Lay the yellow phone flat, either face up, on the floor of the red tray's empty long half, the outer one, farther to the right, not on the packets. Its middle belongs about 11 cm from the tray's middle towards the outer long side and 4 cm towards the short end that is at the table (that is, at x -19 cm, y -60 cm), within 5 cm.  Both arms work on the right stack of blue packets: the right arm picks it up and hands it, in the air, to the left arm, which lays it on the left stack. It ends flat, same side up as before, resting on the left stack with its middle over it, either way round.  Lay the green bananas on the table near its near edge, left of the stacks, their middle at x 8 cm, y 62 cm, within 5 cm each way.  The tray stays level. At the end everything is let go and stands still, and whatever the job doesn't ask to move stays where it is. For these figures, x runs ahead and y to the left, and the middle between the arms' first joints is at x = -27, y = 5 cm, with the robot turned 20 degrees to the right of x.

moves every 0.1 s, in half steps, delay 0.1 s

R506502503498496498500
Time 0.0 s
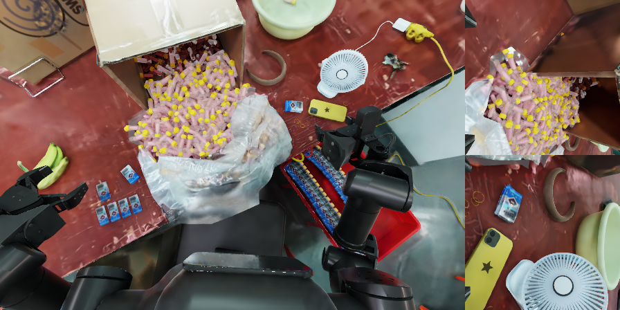C578 R585662318480558579596498526105e584656203 L395631266533557575592496462105e406645173

R511504505496490498500
R525508513492482495500
R536510516491474491500
R546512519489472489494
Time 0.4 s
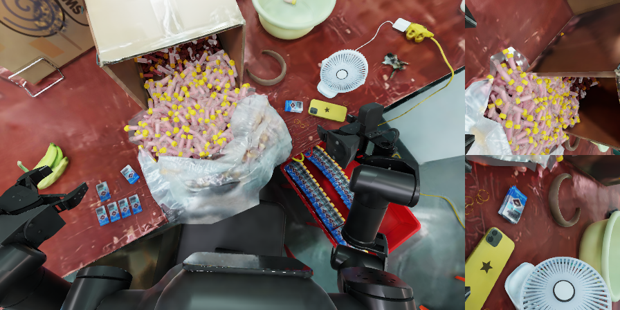C578 R587663319473562574593497536105e591653205 L395631266533557575592496462105e406645173

R546516521487470489494
R546516521487468489493
R548516521487468489500
R548516519487470489500
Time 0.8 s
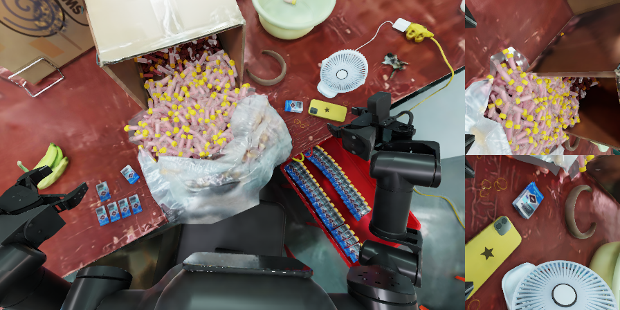C578 R595666323462569561582495557098e606642210 L395631266533557575592496462105e406645173

R548516521487470489500
R546514521487468489495
R548514521487470489495
R546512521487472491493
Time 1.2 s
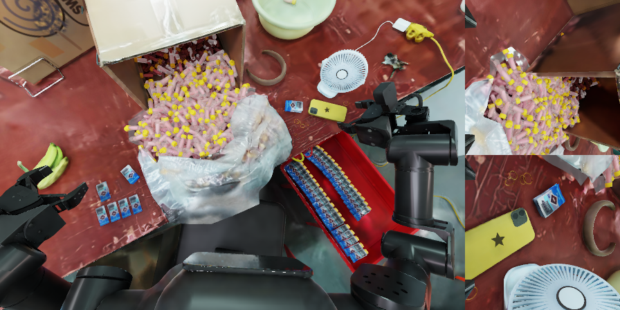C578 R604669327455577545566495575095e614632219 L395631266533557575592496462105e406645173

R538510518489476491500
R530506517493482493500
R525504515494484495500
R521504510494488495500
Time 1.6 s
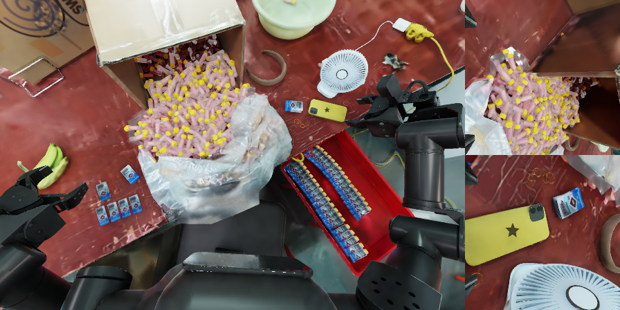C578 R611672330453582532552497585089e615625229 L395631266533557575592496462105e406645173

R515502510496490496500
R511502509496490498500
R511504507496490498500
R508502505498494498500
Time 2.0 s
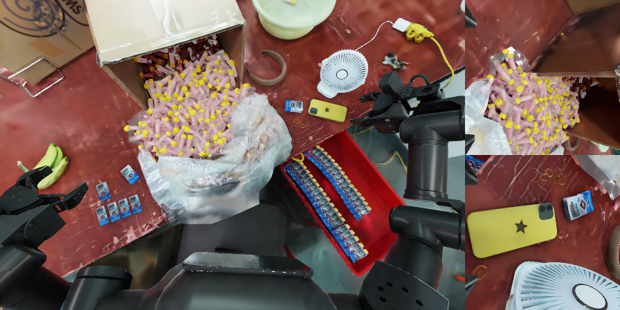C578 R614672331453585525545498589089e614622236 L395631266533557575592496462105e406645173

R508502505496496500500
R510504505496492498500
R505500507
hold
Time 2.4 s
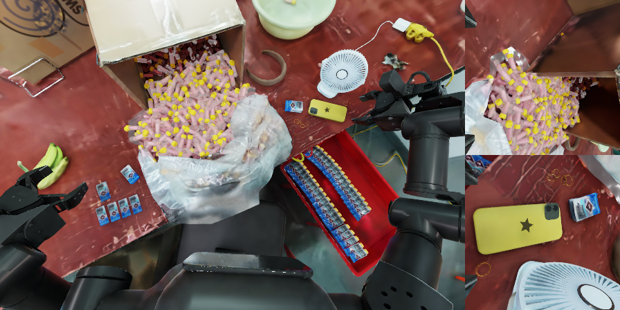C578 R616673332453586522541499591089e612620240 L395631266533557575592496462105e406645173

hold
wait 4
R496506500
R492510501
R490512501
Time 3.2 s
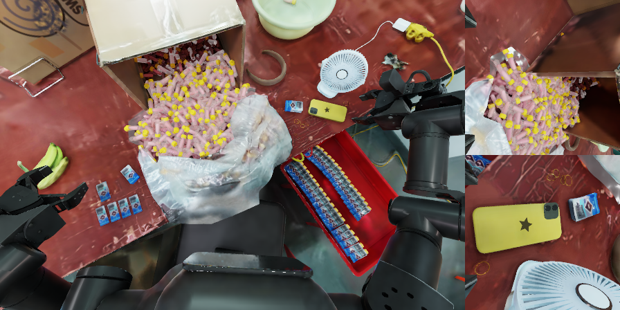C578 R616673332453586521541499591089e612619241 L395631266533557575592496462105e406645173

R490514503
R494510501
R494510501500502500495
R494510501500502500495
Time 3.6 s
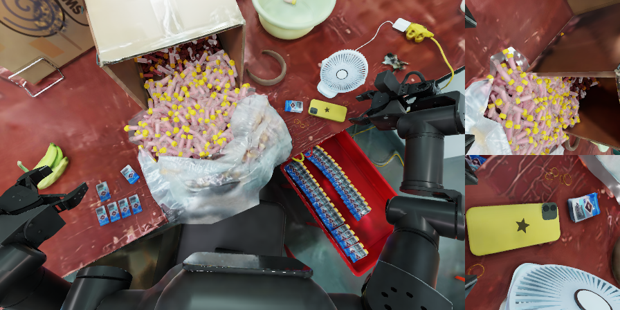C578 R614675333453586521541499591089e611620241 L395631266533557575592496462105e406645173

R490512501
R492512503
R492514503
R492514501
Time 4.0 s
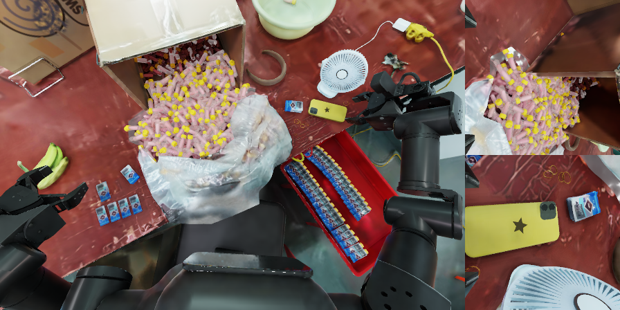C578 R612677333453586522541500591085e610621241 L395631266533557575592496462105e406645173

R490512501
R490514501
R490514503
R494510501
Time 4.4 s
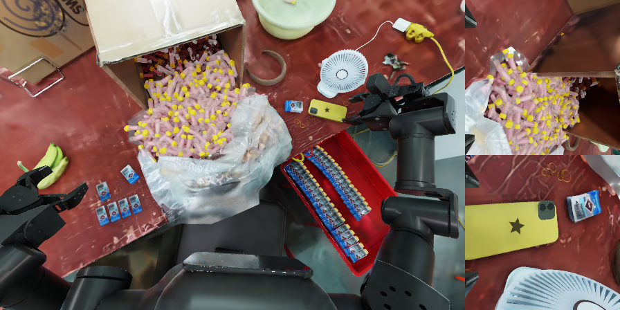C578 R610679334453586522541499591085e609622241 L395631266533557575592496462105e406645173

R496510502
R494510501
R492512503
R492514503
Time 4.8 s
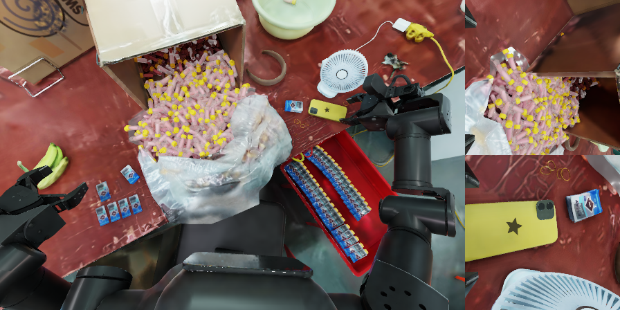C578 R609681334453586522541500591085e609623241 L395631266533557575592496462105e406645173

R492514503
R492512503
R492510503
R492512503
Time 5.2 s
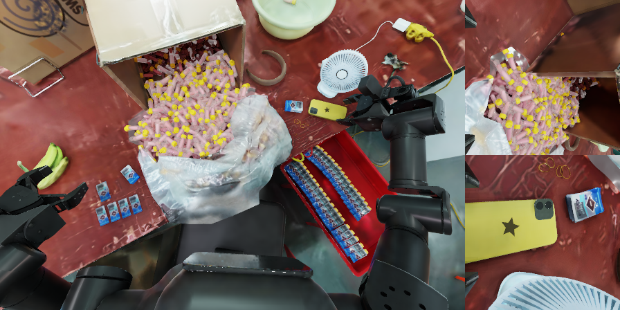C578 R607683335453586521541500591085e607624242 L395631266533557575592496462105e406645173

R494512503
R494512503
R491512505
R493508505
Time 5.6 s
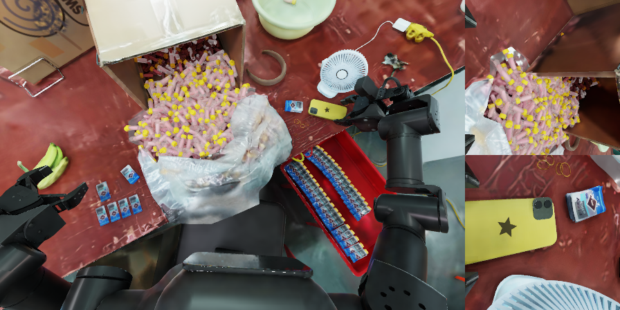C578 R605686335453586521541500591085e606624243 L395631266533557575592496462105e406645173

R496508504
R496506504
R496504504
hold
